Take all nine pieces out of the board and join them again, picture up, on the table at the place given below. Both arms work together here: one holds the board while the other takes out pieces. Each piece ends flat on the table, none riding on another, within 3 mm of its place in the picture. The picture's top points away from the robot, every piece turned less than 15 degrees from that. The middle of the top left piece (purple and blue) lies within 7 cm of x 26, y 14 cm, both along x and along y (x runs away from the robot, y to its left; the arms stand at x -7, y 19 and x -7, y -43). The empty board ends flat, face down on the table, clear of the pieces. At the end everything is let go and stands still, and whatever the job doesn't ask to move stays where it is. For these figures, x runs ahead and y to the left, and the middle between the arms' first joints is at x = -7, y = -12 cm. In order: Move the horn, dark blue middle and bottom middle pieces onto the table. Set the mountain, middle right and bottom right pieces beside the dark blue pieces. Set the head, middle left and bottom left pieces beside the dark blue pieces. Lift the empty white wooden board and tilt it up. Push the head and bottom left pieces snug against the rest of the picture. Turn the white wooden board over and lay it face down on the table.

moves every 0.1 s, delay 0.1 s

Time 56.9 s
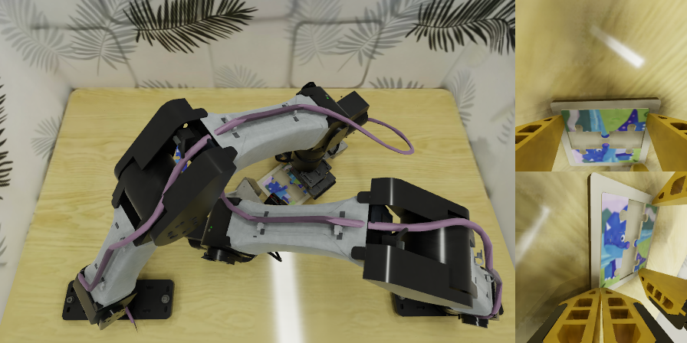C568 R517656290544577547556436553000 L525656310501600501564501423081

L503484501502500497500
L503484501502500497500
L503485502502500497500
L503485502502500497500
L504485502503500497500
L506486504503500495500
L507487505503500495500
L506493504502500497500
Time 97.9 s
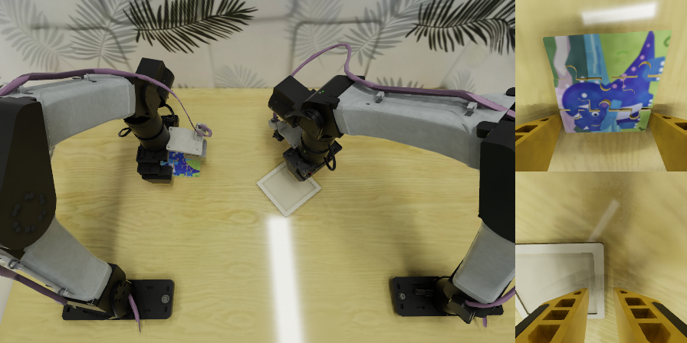C568 R528654313500600500578501563023 L450657321500600500501500400087

R502510496
R503510495
R503509495498501498500
R503509495498501497500
R503509494498501497500
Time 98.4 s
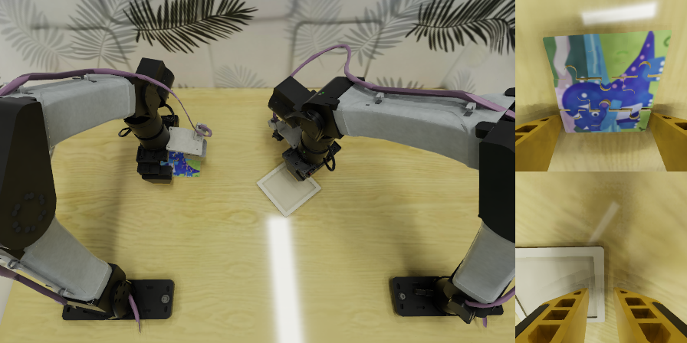C568 R528655314499600500578501563023 L450657321500600500501500400087

R503509495498501497500
R503507495
R502504498
R502502499
R501502499
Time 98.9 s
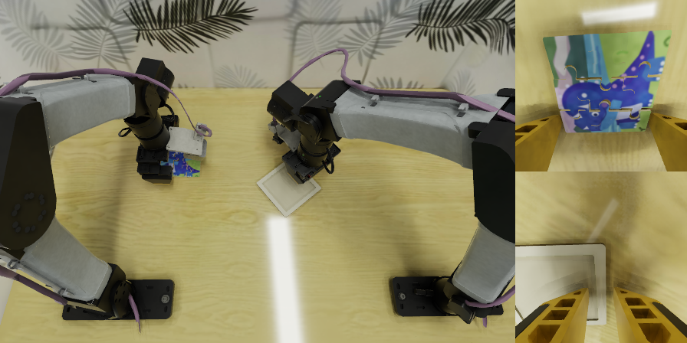C568 R528656313500600499578500562023 L450657321500600500501500400087

R501502499
R501502499
R501502499
R501502499
R501502499
R501502500
R501502499
R501502499
R501502499 L500500498
R501502499 L500500496
R501501499 L500500494
R501501499 L500500492
R501501499 L500500493
L500500495
L500500497
L500500497
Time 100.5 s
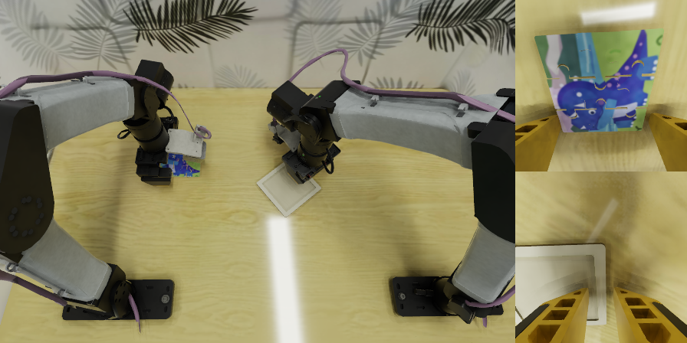C568 R528657313501600499578500562023 L450657320500600500501500400088

L500500497
L501500498
hold
hold
hold
